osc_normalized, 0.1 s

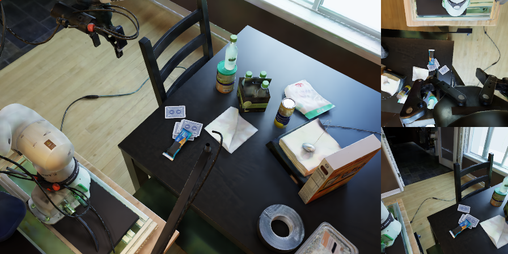R 309 -9 472, -5 -8 -99, -3 100 -8, 88. Camera -122 -636 1171, 44 33 -84, 60 -80 0

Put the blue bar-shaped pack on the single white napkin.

[0.051, -0.058, -0.052, -0.041, 0.006, -0.026, -1.00]
